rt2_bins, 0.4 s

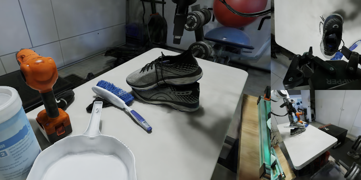R 463 190 266, 8 -31 -95, -26 91 -32, 88. Camera 303 758 423, 40 -73 -55, -87 -50 4

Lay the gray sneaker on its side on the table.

0 132 145 119 126 129 133 2
